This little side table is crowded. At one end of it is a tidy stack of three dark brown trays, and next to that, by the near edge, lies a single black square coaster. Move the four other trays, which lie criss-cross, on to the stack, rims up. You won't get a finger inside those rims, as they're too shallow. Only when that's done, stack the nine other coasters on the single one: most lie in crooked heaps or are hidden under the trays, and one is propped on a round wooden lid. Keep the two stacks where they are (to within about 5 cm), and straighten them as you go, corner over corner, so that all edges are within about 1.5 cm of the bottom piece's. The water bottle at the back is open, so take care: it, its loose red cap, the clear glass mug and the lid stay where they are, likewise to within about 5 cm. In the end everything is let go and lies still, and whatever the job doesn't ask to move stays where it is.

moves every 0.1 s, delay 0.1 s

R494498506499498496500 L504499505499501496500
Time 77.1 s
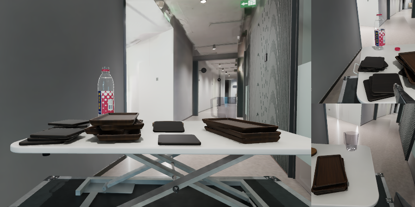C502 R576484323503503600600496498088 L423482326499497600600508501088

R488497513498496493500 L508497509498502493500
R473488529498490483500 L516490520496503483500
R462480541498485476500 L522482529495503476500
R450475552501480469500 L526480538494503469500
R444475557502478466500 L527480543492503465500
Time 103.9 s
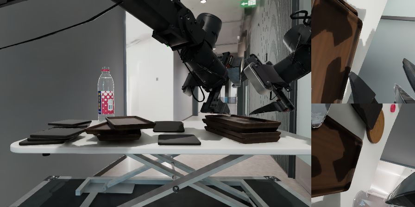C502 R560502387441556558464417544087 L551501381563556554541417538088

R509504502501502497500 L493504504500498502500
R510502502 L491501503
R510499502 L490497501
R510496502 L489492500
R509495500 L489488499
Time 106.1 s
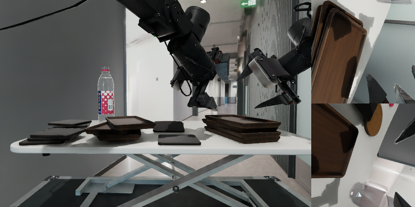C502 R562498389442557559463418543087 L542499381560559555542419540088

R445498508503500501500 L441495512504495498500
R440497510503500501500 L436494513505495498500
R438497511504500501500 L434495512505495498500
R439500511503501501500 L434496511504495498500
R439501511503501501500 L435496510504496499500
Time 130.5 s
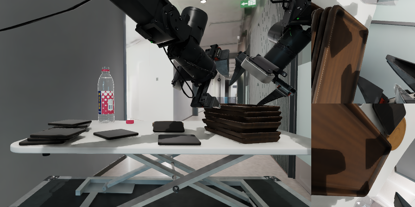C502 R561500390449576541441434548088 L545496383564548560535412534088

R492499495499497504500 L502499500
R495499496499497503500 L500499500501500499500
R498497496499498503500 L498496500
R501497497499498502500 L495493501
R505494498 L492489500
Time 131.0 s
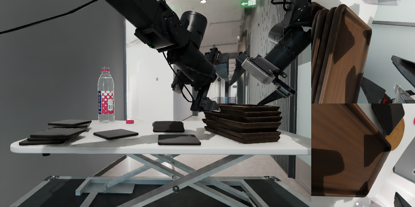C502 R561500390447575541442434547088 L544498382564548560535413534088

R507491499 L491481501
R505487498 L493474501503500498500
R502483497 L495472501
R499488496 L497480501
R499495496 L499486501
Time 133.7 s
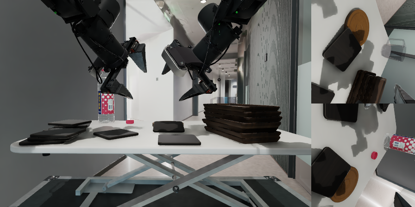C502 R507493386440563549453422541088 L485491387543560567537420547088

R433496502506507505500 L428507503494493506500
R433492503506507506500 L429507502494494505500
R433493503506507506500 L429510502493494505500
R434497502506507506500 L429512502493494505500
R440510502506507505500 L437523502493494504500
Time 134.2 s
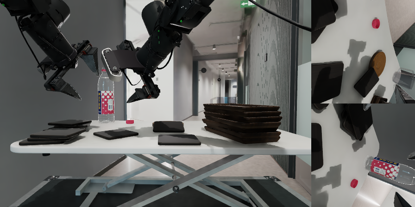C502 R474494384439555556459417538088 L450492389530568567536427558088

R447521502506507505500 L444533503495495504500
R467528504504506504500 L466543500495498502500
R484528505503505503500 L483544499497500501500
R493515502502503502500 L497530496496501500500
R496505497501502501500 L502519492494501500500
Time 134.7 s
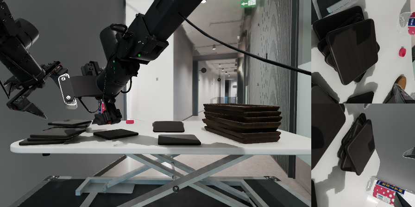C502 R455508383439552560463414536088 L430507389523574564535433565088

R496498496 L502510493495500500500
R497495499 L501508495496500500500
R500493503 L501506498
R501494503 L501505498
R501493504 L501505498
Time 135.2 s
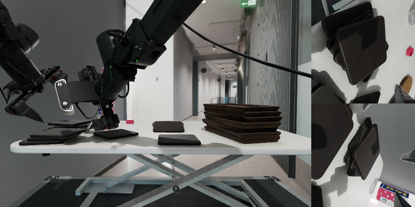C502 R454510381439553559462415537088 L431509388523576561535435567088

R501493504 L501505499
R500494503 L501504499
R500495502 L500503499
R500496501
R500497500
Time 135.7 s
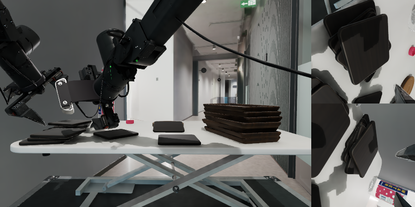C502 R454509382440551561464414536088 L431510387523576560535436568088

R500498500
R500498500
hold
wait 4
R500501499 L500502497499500499500
R499502498499499499500 L500505494497500499500
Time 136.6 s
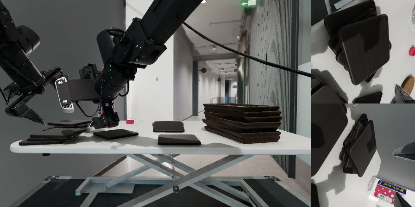C502 R454509382440551562464414536088 L431510387523577560535436568088

R498505494498499498500 L500509488493500499500
R496509490496498496500 L500511484491500499500
R496510488496498496500 L499511484491500499500
R497509490497498497500 L499509486492500499500
R497508491498498498500 L502506490495500499500
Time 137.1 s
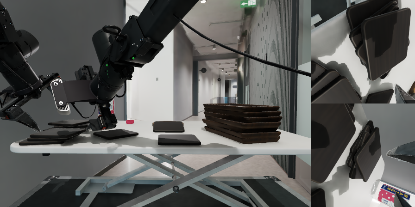C502 R453510379440554559461416538088 L430514382523582552535443575088

R495506490498498498500 L506503494497501499500
R490504486498497498500 L510501497499502500500
R487502484499496499500 L513500497499503500500
R489499489500497501500 L512499496499504498500
R493496495500497502500 L510498496499504497500
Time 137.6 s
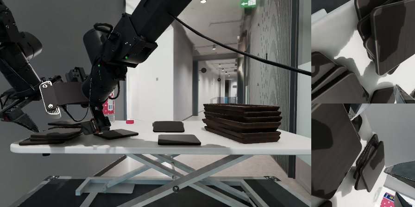C502 R450512374439557556458418538088 L433516380523584548536446576088

R494493498500497503500 L511497496499504496500
R492491497500497503500 L512497496499504495500
R491487496500497504500 L513493496499503495500
R491483495500496504500 L515488497499503495500
R494477494500496504500 L522482497500504494500
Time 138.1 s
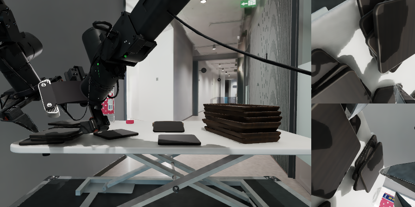C502 R449511374439556556458417538088 L433516379524585547537448577088

R497472493500495505500 L528477497500504493500
R508475492501495505500 L539477496500504493500
R517482490500495504500 L547480496500504494500
R529490490500496504500 L559485495501504494500
R536493490500497504500 L566487495502503494500
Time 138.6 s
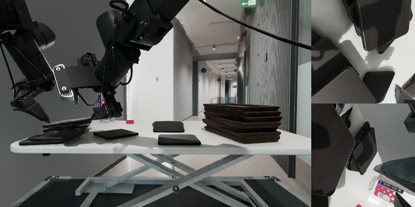C502 R459503374440556558460417538088 L443510378525586545538448577088

R541495492500499504500 L571488496503502494500
R542495493500501504500 L571487497503502494500
R541495493500502505500 L570487499503501493500
R541496493499502505500 L570489498503501493500
R541497493499503504500 L571490497503501493500
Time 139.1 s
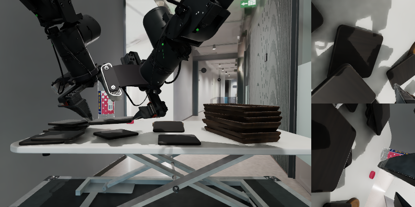C502 R486503373448556564464417543088 L469508376525585547539447576088

R542498493499502504500 L571489496503501493500
R541499493499501504500 L569490496502501494500
R539500493499499504500 L567491495501501494500
R532503493499496504500 L557496495500501495500
R527506493499494503500 L548500495500500496500
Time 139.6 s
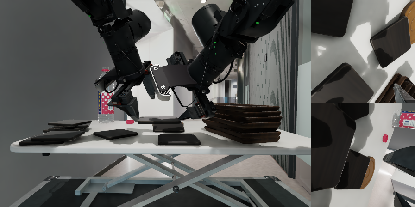C502 R513504373457557570470418548088 L496507375526583549538445574088

R513512493499493503500 L534507497500500497500
R503516494500493502500 L523512498501500497500
R493516495500493503500 L513511500501501496500
R491515496500494503500 L511507501502501496500
R491512496499495502500 L509504501502501496500
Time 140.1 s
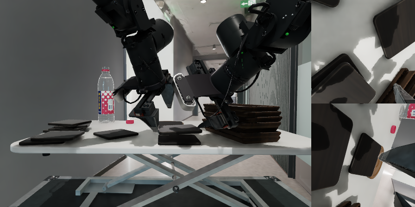C502 R522509372456556570470417548088 L505513373525584548537446575088

R492511496499495502500 L508503502502501497500
R493511496499496501500 L506502502
R495512497498496500500 L504502501501500499500
R497510497498497500500 L501501502
R500509497498498499500 L498500502501500500500
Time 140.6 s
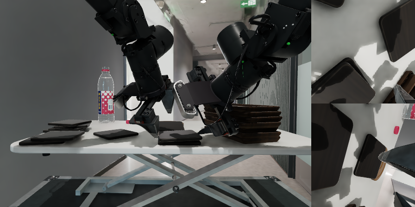C502 R522512372456556570470417548088 L505516374525584549537446575088

R503506498 L495498502
R506505498 L493497501500500501500
R507502498 L492492501
R505498498 L491487501
R502493498 L494481501
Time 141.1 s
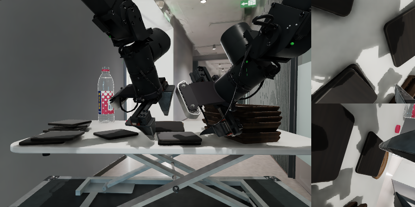C502 R524512372456556570470417548088 L502517374523584548537446576088

R500489498 L496479500
R500493498 L498485499
R500501498 L500490499
R500506498 L500495500
R499505498 L500495500
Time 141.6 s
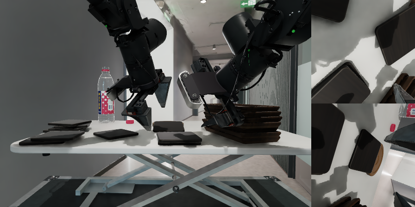C502 R524508372455556570470417548088 L500512374523584548537446576088

R499505498 L500495500
R499505498 L501495500
R500504499 L501497501
R500503500 L500499500
R500503500
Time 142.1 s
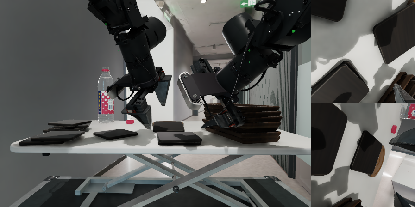C502 R524508372455557569469418548088 L501511374524584549538446575088

hold
hold
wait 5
R494497501 L494496502501499499500
R487493502 L487493503
R467493506501500501500 L466493508503498499500
